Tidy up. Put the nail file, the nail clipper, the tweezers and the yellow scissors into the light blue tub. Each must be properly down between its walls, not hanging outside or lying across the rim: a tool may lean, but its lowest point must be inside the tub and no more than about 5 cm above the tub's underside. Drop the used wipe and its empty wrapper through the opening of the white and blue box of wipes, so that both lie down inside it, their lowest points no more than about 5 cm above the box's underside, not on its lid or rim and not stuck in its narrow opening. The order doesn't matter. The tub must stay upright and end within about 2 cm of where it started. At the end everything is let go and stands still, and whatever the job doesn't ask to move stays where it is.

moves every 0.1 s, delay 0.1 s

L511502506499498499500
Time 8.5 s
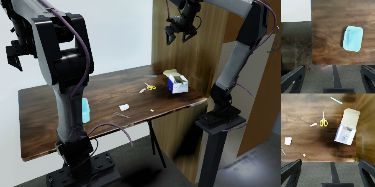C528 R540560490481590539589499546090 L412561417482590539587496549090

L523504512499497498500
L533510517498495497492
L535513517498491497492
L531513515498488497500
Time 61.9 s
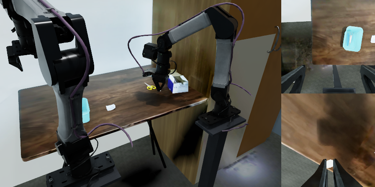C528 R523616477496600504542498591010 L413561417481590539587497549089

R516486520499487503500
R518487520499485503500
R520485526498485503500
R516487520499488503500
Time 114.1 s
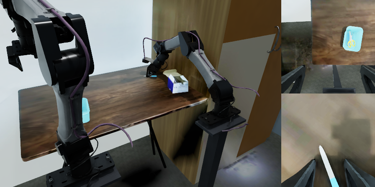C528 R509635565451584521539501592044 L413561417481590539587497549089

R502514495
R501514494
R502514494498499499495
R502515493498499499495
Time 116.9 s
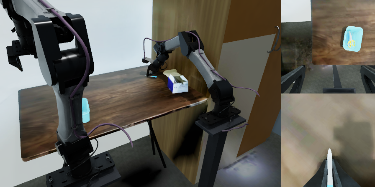C528 R509634563449584518537503593006 L413561417481590539587497549089

R500458501
R497461504504500501500
R496465505505500502500
R495466506505500503500
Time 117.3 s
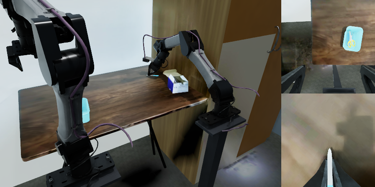C528 R511633561453587514538506592007 L413561417481590539587497549089

R494465508506500503500
R493465509507500504500
R493466509507500504500
R494472506506500503500
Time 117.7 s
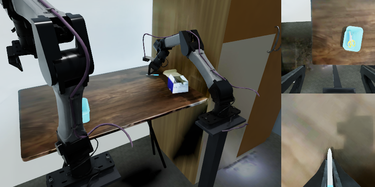C528 R511631562453587515538505592007 L413561417481590539587497549089

R495478505504500503500
R496488504503500502500
R498498502
R500504499
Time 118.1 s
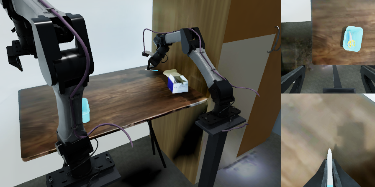C528 R509623564451585519538501593007 L413561417481590539587497549089

R500505499
R500505499
R500505498
R500505498
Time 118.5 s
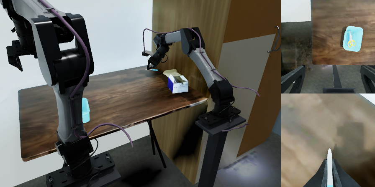C528 R509623564450584520538500593007 L413561417481590539587497549089

R501506497
R500504498
R500503498
hold
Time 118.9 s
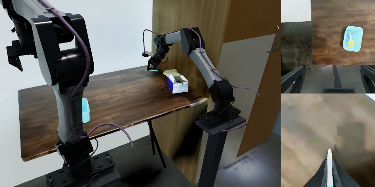C528 R509624564451585519538501593007 L413561417481590539587497549089

hold
R496489494
R491479488
R484472478501501501500
R479467471
R478466471503502501500
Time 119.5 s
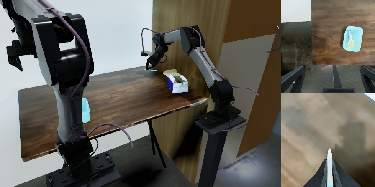C528 R506621558450585518537503593007 L413561417481590539587497549089

R476470475505503502500
R479478476504505501500
R480483476504506501500
R478483477504506501500
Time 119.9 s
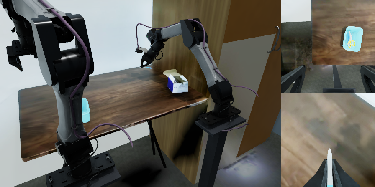C528 R497612546448584518537503593007 L413561417481590539587497549089

R477482477505506502500
R477481477506506502500
R477481477506506502500
R477482478506506502500
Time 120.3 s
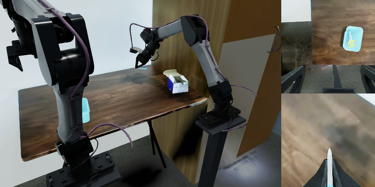C528 R489608535448583520538502592007 L413561417481590539587497549089

R476483478506507502500
R477485477505507502500
R477485477505507502500
R477485478505507503500
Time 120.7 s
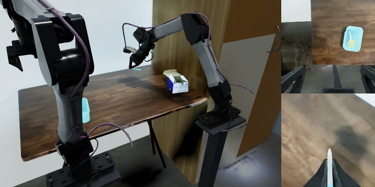C528 R480605523447582523540500592007 L413561417481590539587497549089

R477485478506507503500
R477486477506508503500
R477486477506508503500
R476486477506508503500
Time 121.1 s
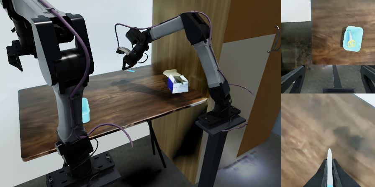C528 R472602512446580525541499591007 L413561417481590539587497549089

R476486478506508504500
R477486479506508504500
R477487479506508504500
R476486479506508504500
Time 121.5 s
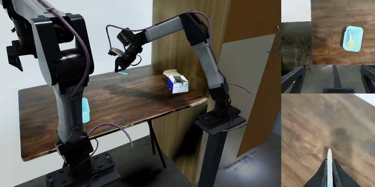C528 R463600500445579528543498590007 L413561417481590539587497549089

R475486479506508504500
R473485479506508505500
R471484480506508505500
R470487481506508505500
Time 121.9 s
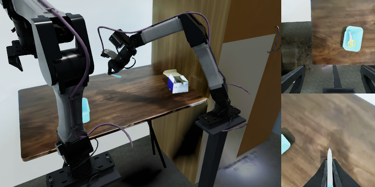C528 R454597486443576531545497589007 L413561417481590539587497549089

R470494480505509503500
R472504480504509501500
R474509479504509500500
R475511479504508499500
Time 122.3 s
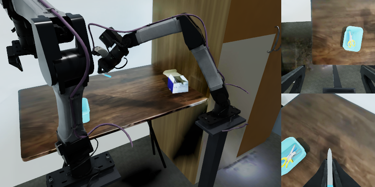C528 R445592477440572534546497589007 L413561417481590539587497549089

R475509479504508500500
R474508479505508500500
R475510478505509500500
R474512478505509500500
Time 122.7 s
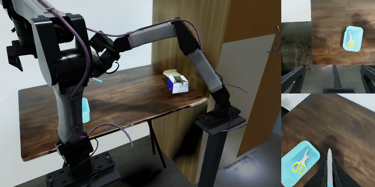C528 R436592465439570536548497588007 L413561417481590539587497549089

R475514478504508499500
R476518479504508499500
R478521480505508498500
R480524481505508498500
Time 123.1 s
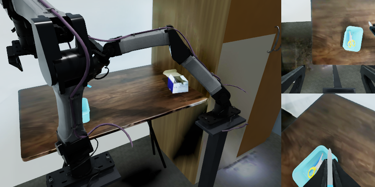C528 R427593453437568538550498587007 L413561417481590539587497549089

R488522491505507497500
R494527497505507497500
R497529503505507497500
R494528504505507499500
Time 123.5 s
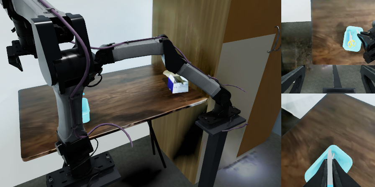C528 R422597445438568539551496586007 L413561417481590539587497549089

R493525506504506499500
R494523506504505500500
R495519506504505501500
R497517507504505501500
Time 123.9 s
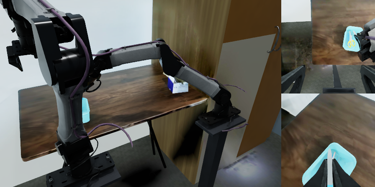C528 R421602445440569541553495585007 L413561417481590539587497549089

R498521508504505500500
R499524508504504499500
R499523508504504500500
R498523508504504500500
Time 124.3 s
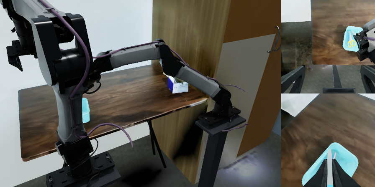C528 R421604445440568541553496585007 L413561417481590539587497549089

R498517508504504500500
R497510508504504501500
R498510508504504501500
R498511508504504500500
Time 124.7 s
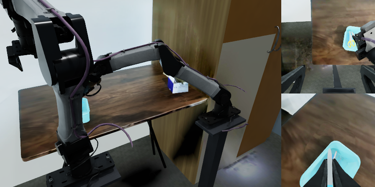C528 R421607445440569541553496585007 L413561417481590539587497549089

R499512508504504500500
R499511508504504500500
R499511507504503499500
R500512505503502499500
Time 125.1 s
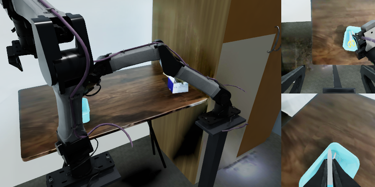C528 R421607446440567544555495583007 L413561417481590539587497549089

R500509503
R500502501
R499498500
hold
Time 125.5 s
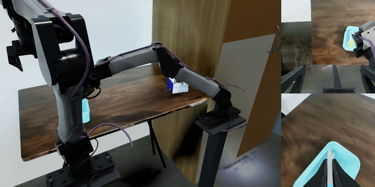C528 R420610447441567546556493582007 L413561417481590539587497549089

hold
hold
R501506499
R501512499
R502518499
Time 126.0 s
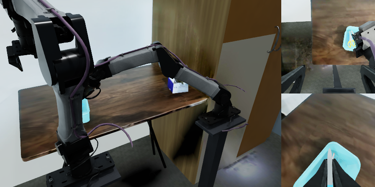C528 R421612447442567546556492582007 L413561417481590539587497549089

R500515499
R498508498
R496505498
R497506498
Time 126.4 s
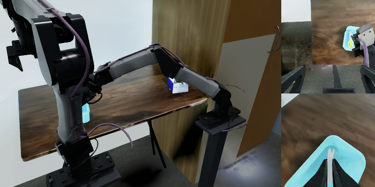C528 R422616447442567546556492582007 L413561417481590539587497549089

R499510499
R500511499
R499510499
R499511499
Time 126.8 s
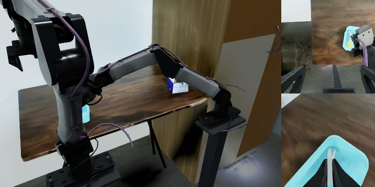C528 R421617447441566546556493582007 L413561417481590539587497549089

R500511499
R500511499
R500510499
R500508499500499499514
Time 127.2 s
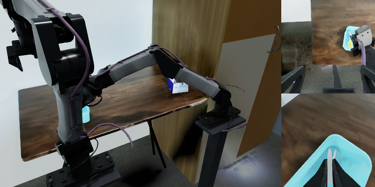C528 R421619447441566546556493582007 L413561417481590539587497549089

R500506499500499499513
R500505499500499499509
R501505499
R501505499
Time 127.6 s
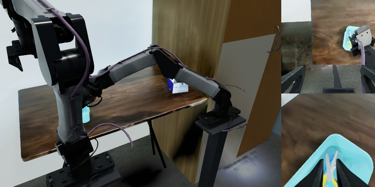C528 R421619447441566546556493582019 L413561417481590539587497549089

R501506499
R500504499
R500503499
hold
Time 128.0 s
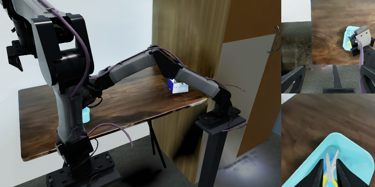C528 R421621447441566546556492582019 L413561417481590539587497549089

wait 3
R500486499
R500472499
R506453501498501499500
R512434504496502500500
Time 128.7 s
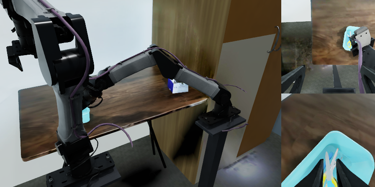C528 R422620447443568546556491583019 L413561417481590539587497549089

R527425510495504500509
R525433510495504501509
R534429512495505502505
R544436518494507501506
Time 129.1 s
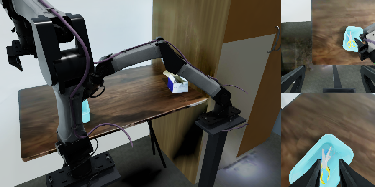C528 R427604447444570545556492582028 L413561417481590539587497549089

R558445524493508498506
R557449525493509499510
R550451523493509501507
R545456519493508501500
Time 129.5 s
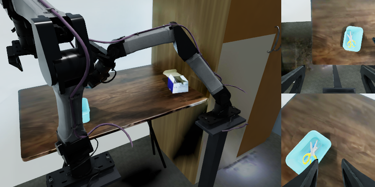C528 R442593454450574545561494579039 L413561417481590539587497549089

R534469512494506501500
R536473512495505500507
R540472513495506499507
R546468516494507499500
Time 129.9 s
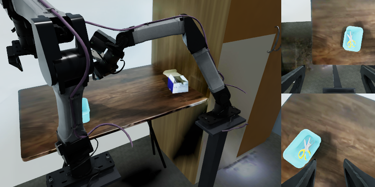C528 R450589457453576544564495577044 L413561417481590539587497549089

R536467514495506501500
R538467514495506502507
R541471514495506501507
R548474515495507499500
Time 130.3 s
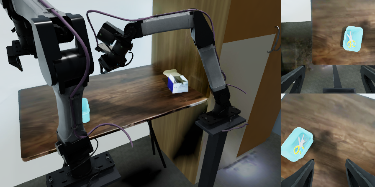C528 R460583461456578544567497574050 L413561417481590539587497549089

R539474513496506500500
R539473512496507500507
R542475512495507500507
R550476515495507498500
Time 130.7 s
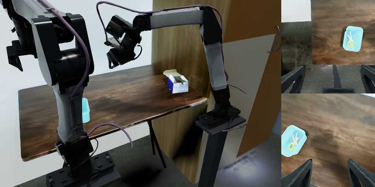C528 R471578465460581543571498570058 L413561417481590539587497549089

R542478512496506499500
R542476511496506500507
R544478510495506499507
R551480512495507498500
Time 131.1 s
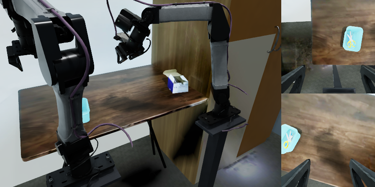C528 R480574469463582543574499567063 L413561417481590539587497549089

R542481511496507499500
R543481509496506499507
R545482509496506499507
R552482512495507498500
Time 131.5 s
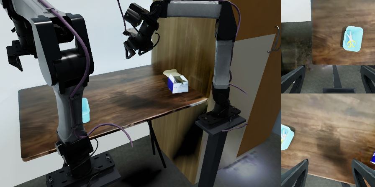C528 R490570474467584542578499563069 L413561417481590539587497549089

R544483509497505498500
R543482508497504498506
R545485507497504498506
R551485510496505497500
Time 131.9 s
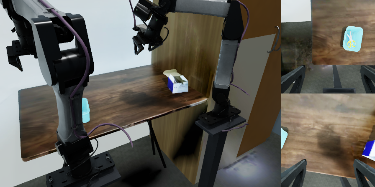C528 R501567478470586542582500558075 L413561417481590539587497549089

R543486507497504498500
R543485505497503498506
R545487505497502497506
R551486507497503497500
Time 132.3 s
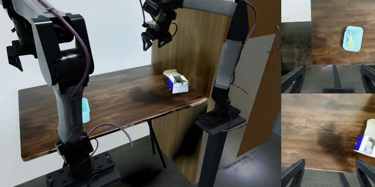C528 R512564483474587541585500553081 L413561417481590539587497549089

R543487505498503498500
R541489501498501498506
R539491501497501498506
R539493501497501498500
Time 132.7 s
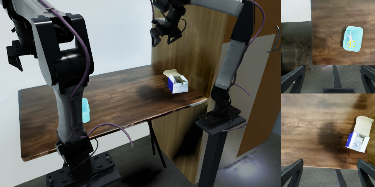C528 R524561488478589541587499549087 L413561417481590539587497549089

R537492502498501498500
R530492497498500499500
R525494496
R522496495
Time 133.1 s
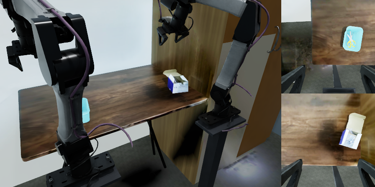C528 R531560491480589540588498547087 L413561417481590539587497549089

R521496495498500500500
R519496495
R518496495
R517496494
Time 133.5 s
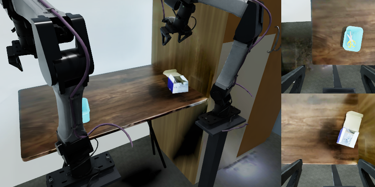C528 R535561492481590539588498547087 L413561417481590539587497549089

R518496494500500500500
R514494494
R512494493
R510495493
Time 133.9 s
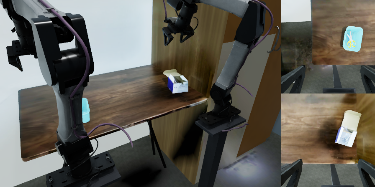C528 R538561492482590539588498547087 L413561417481590539587497549089

R510495493
R510495493
R509494493
R508495493
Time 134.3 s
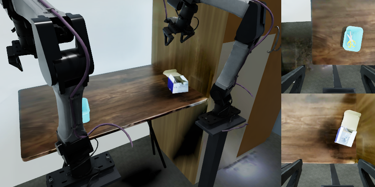C528 R538561492481590539588498547087 L413561417481590539587497549089

R505497495
R502500498
hold
hold
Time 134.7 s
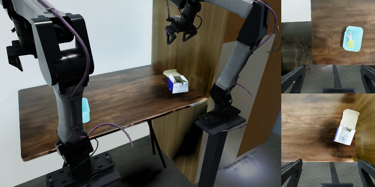C528 R540559490481590540589498546087 L413561417481590539587497549089

hold
hold
hold
hold
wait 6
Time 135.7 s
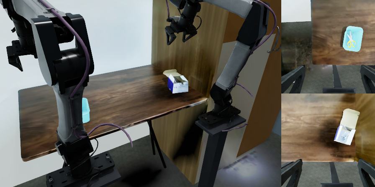C528 R540560491482590539589498546087 L413561417481590539587497549089

hold
hold
hold
hold
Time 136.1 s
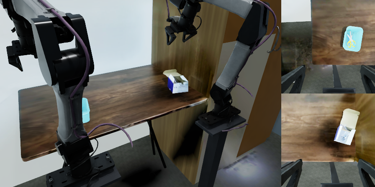C528 R540560491482590539589498546087 L413561417481590539587497549089

done
